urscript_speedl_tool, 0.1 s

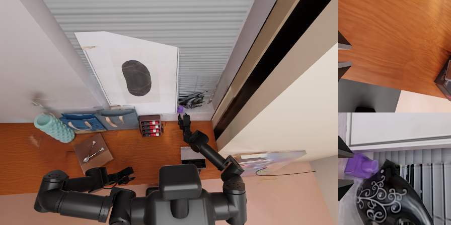R 98 1154 548, -10 37 92, 99 0 11, 34. L -262 1225 119, 49 85 20, 38 0 -93, 19. Camera 1358, -1 90 45, 100 1 0

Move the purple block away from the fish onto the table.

speedl(in_tool([0.018, 0.000, 0.012, 0.00, 0.00, 0.00]), a=5) # right
rq_move(172) # right
speedl(in_tool([-0.002, 0.003, 0.000, 0.00, 0.00, 0.00]), a=5) # left
rq_move(206) # left
